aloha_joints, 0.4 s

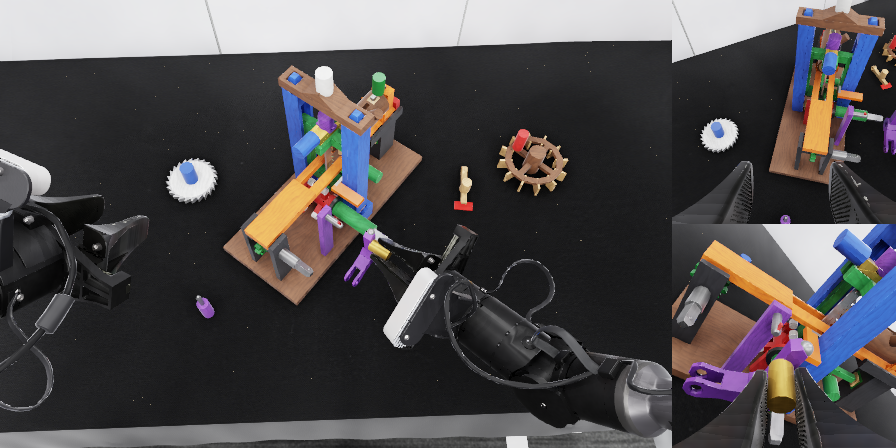R joints 44 81 -20 7 -42 -42, 265 -58 128, 72 64 -26, 65 -50 58, 14. L joints -30 49 -62 1 54 -1, 230 185 296, 68 -39 -62, -48 -88 2, 41. Camera 2 -3 704, 47 0 -88, -4 -100 -2
[-0.524, 0.857, -1.079, 0.011, 0.942, -0.013, 0.41, 0.764, 1.416, -0.348, 0.126, -0.736, -0.739, 0.14]

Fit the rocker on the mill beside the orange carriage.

[-0.524, 0.857, -1.079, 0.011, 0.942, -0.013, 0.41, 0.780, 1.469, -0.415, 0.155, -0.775, -0.734, 0.00]
